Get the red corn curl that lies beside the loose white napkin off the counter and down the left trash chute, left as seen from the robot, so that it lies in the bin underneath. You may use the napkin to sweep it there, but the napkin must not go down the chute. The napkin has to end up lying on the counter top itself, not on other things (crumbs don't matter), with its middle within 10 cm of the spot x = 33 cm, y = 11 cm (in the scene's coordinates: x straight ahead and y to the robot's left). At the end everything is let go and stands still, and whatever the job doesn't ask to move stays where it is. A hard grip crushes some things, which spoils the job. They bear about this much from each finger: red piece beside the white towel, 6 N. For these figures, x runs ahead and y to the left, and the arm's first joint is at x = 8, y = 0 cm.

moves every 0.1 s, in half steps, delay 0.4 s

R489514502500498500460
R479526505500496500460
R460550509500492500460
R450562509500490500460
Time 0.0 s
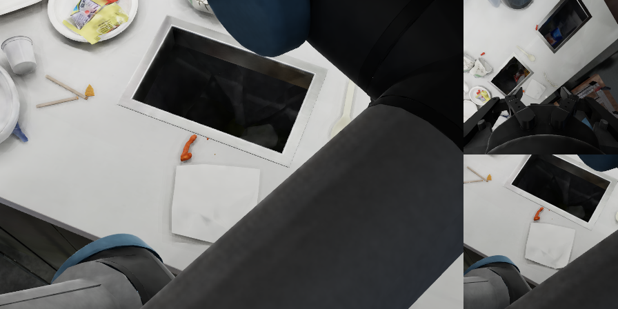C565 R530622327500600500541500409085

R434582511499486502463
R427590513499484502475
R415602515499482502489
R411608516498482499500
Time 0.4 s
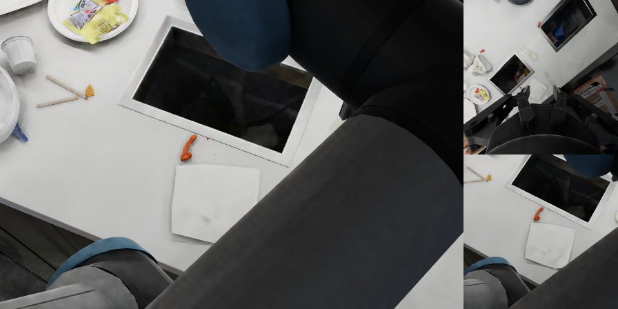C565 R524629328501600501545500411041

R406614516498482499500
R406616516497480501500
R407616514499480502500
R407616514499480502500
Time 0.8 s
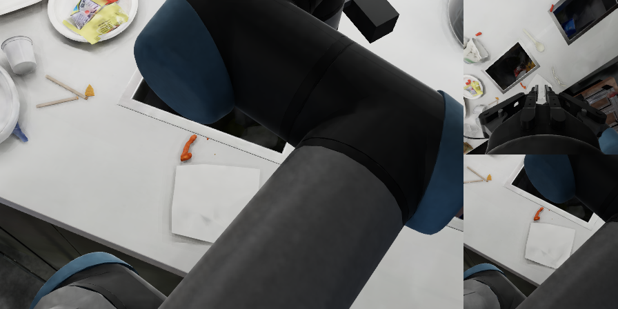C565 R510645331500600501554500416016

R412610512497482501500
R417604511497484501500
R428590509497486501500
R436582506500486500500
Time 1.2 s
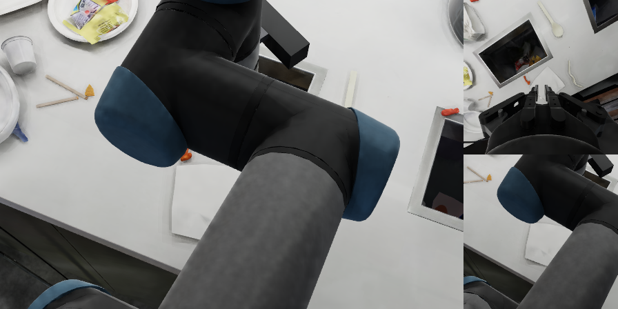C565 R494665335500600501564501423016

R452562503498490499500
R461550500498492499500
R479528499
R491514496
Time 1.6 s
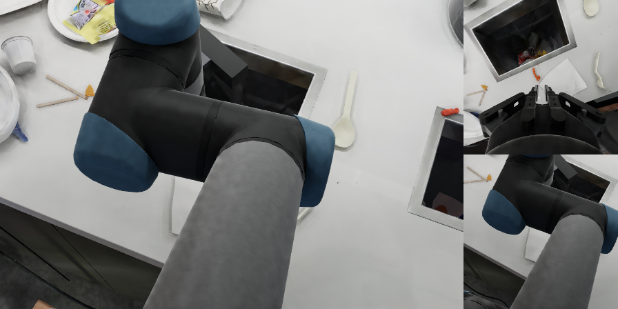C565 R481681338500600501571501430016

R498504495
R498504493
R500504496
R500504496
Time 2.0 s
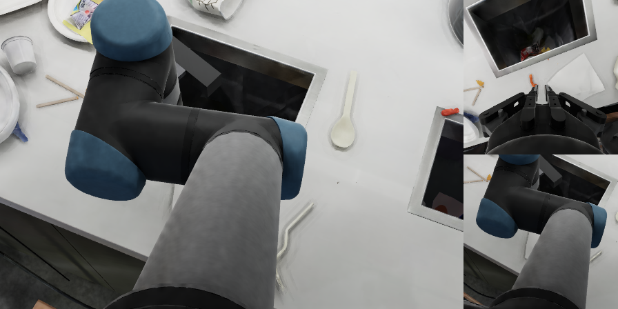C565 R476687339500600501574500432016

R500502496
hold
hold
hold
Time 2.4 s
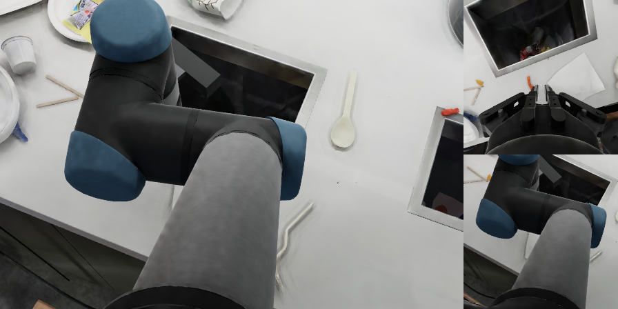C565 R476687338500600500574500432016

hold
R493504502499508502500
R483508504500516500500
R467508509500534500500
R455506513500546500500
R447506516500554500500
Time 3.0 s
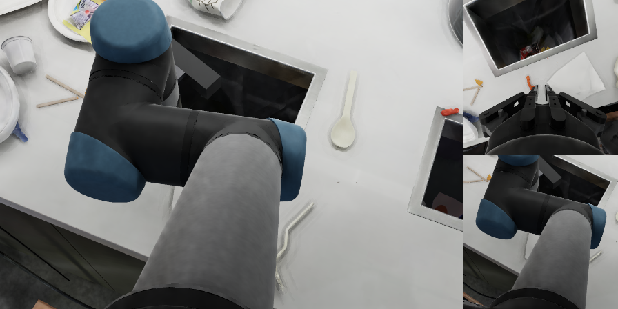C565 R476688338500600500573500432016

R444508518500554500500
R453520517502546501500
R462532516502538501500
R479528509502520501500
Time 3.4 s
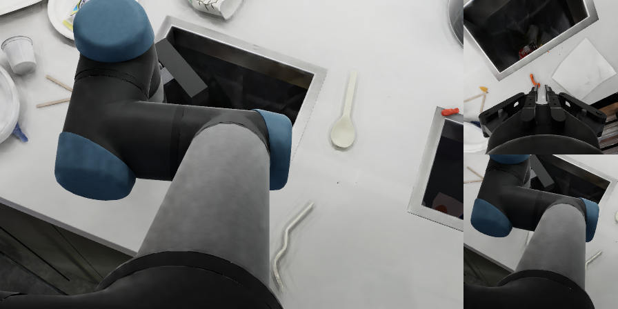C565 R469689339500600499553499415016

R488516504500510500500
R497502503
R499502502
R499500504
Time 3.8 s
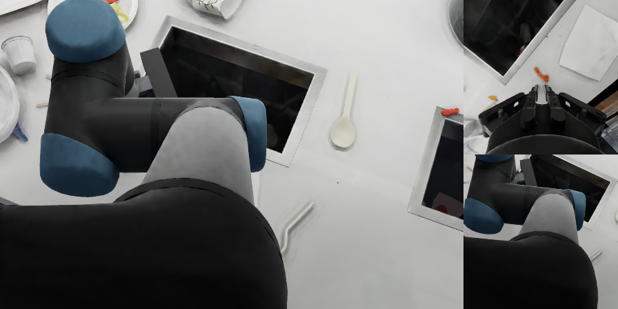C565 R462694341500600500531500405016

hold
hold
hold
hold
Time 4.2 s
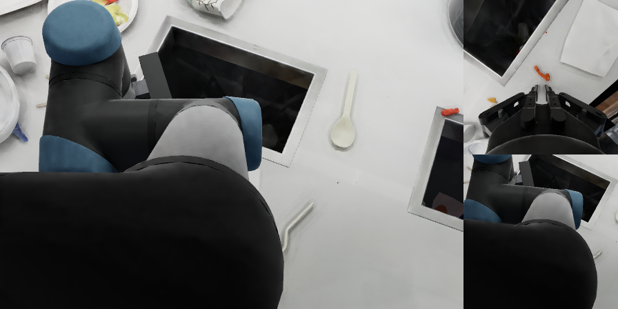C565 R462694341500600500530500405016

R504500501
R510500502
R522500504
R527498508
R541498511
R550500515
R559500518
R558500517
R558498517
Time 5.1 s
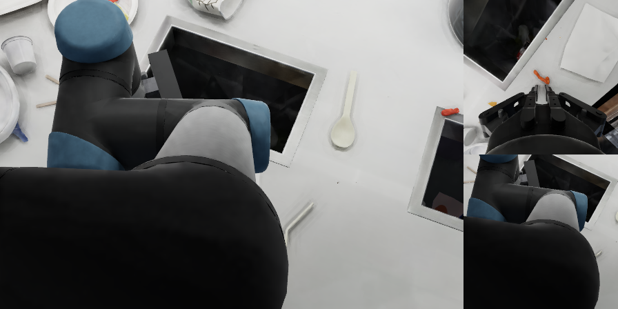C565 R466694343500600500530500405016

R558500517
R558500517
R558500517
R558500517
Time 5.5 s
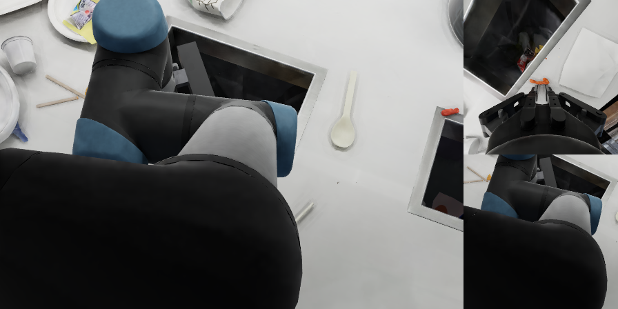C565 R476694346500600500530500405016

R557500519
R557500519
R559500520
R559500518
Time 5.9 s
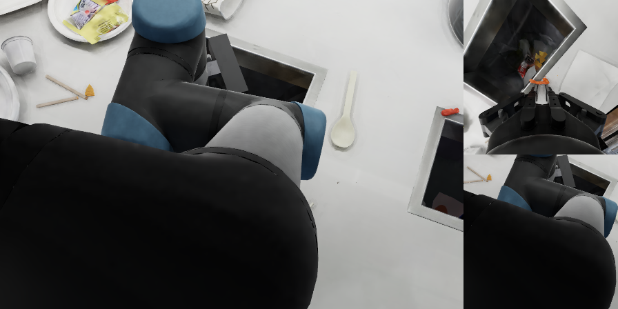C565 R486694349500600500530500405016

R558502517
R550496515
R543492512
R533476508
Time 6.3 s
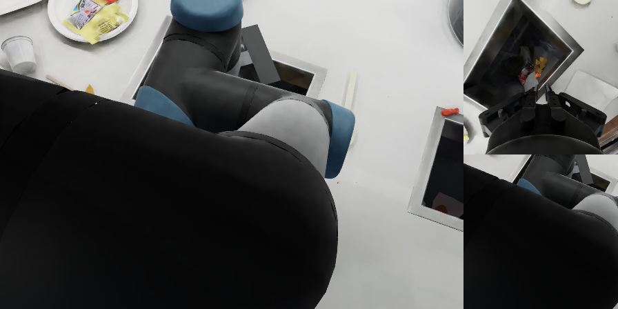C565 R497694353500600500530500405016

R527464508
R519442505500500500540
R515430506500500500540
R509420504500500500540
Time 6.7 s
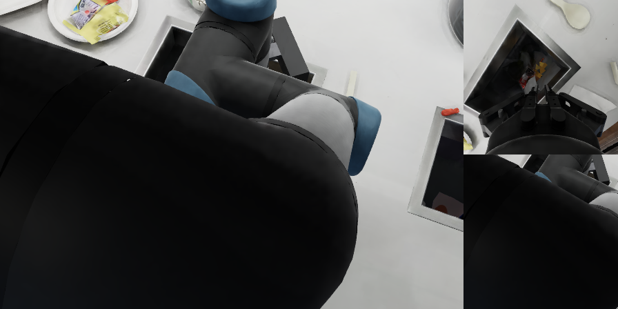C565 R505693355500600500530500405016

R507422503500500500540
R504436500501500498540
R504450500501500498531
R502474501500500500519
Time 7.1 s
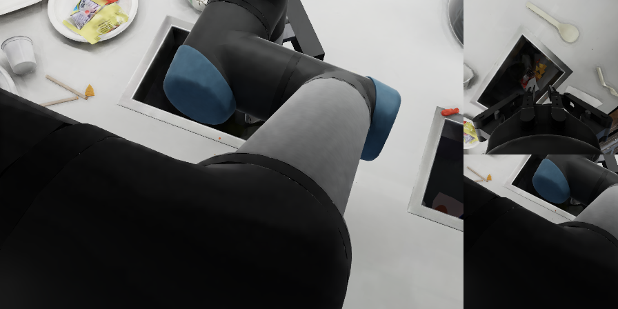C565 R507682356500600500530500405042

R502486501500500500507
hold
hold
hold
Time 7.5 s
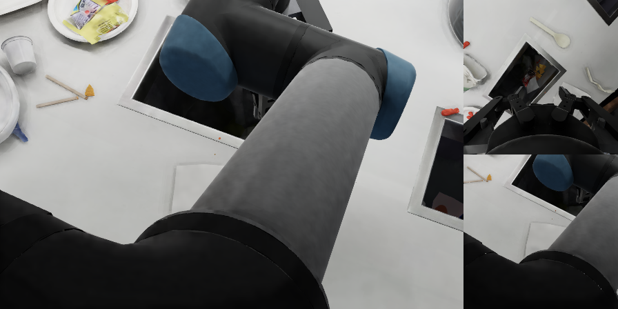C565 R508673356500600500531500405085

hold
hold
hold
hold
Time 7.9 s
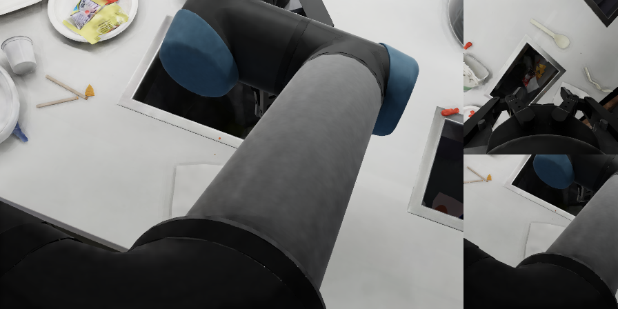C565 R508672356500600500531500405085

hold
hold
hold
hold
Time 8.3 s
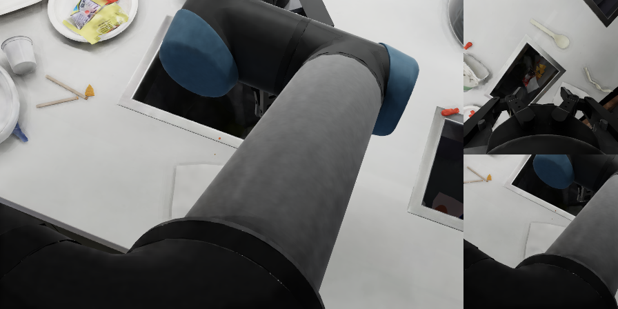C565 R508672356500600500531500405085

hold
hold
hold
hold
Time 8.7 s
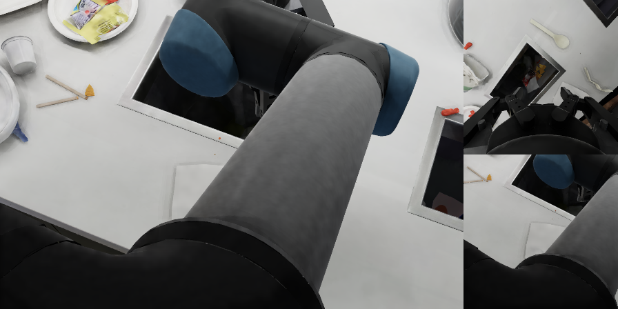C565 R508672356500600500530500405085

done
